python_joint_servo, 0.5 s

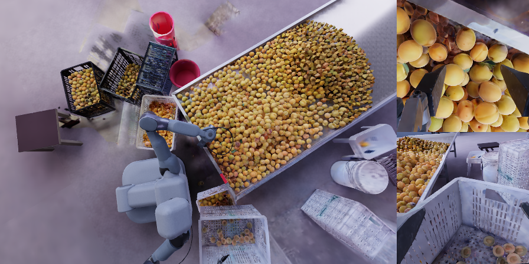R joints -126 53 121 119 67 -34 -57, 300 -449 283, 88 39 -27, 40 -92 -1, 101. L joints 46 31 -17 -123 -23 -22 77, 281 374 134, 1 -1 -100, -70 71 -1, 60. Camera 197 291 1417, 3 11 -99, 98 -18 1
right.servo_j([-2.202, 0.925, 2.117, 2.084, 1.162, -0.601, -0.993])
right.gripper.move(0.101)
left.servo_j([0.797, 0.545, -0.302, -2.142, -0.399, -0.390, 1.352])
left.gripper.move(0.060)

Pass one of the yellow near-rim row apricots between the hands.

left.servo_j([1.094, 0.602, -0.397, -2.057, -0.437, -0.352, 1.252])
left.gripper.move(0.051)
